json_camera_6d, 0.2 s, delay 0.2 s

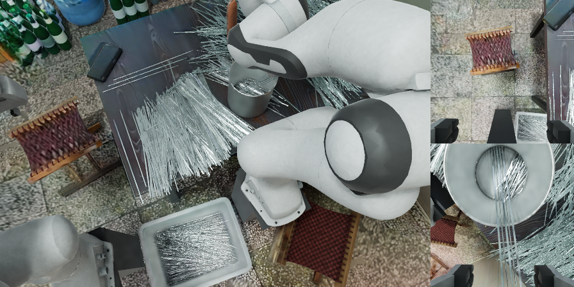R 187 -252 846, 42 36 83, 11 -93 34, 53. L -525 -60 707, -2 32 95, 92 -36 14, 78. Camera 956, 0 -36 -93
{"right": {"position": [0.187, -0.252, 0.846], "rotation": [-0.902, 0.050, 0.429, 0.113, -0.932, 0.344], "gripper": 0.053}, "left": {"position": [-0.525, -0.060, 0.707], "rotation": [-0.387, -0.875, 0.291, 0.922, -0.361, 0.141], "gripper": 0.078}}

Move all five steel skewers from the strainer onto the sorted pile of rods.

{"right": {"position": [0.199, -0.248, 0.867], "rotation": [-0.891, 0.163, 0.424, -0.002, -0.935, 0.355], "gripper": 0.059}, "left": {"position": [-0.525, -0.060, 0.707], "rotation": [-0.387, -0.875, 0.291, 0.922, -0.361, 0.141], "gripper": 0.078}}
